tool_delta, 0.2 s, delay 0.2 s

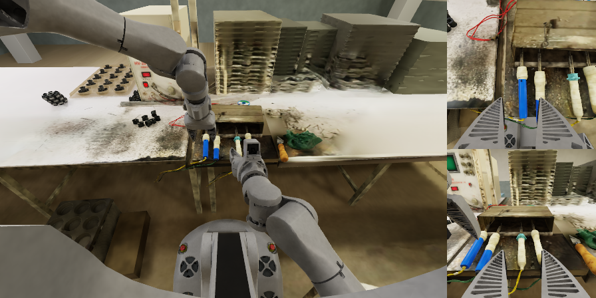R 72 469 515, -4 38 93, 100 1 4, 69. L -82 456 576, -2 93 37, 100 1 2, 69. Camera 544, 0 67 75, 100 0 0

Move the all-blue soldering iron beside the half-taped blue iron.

R497498498500499500501 L500502499499500500501
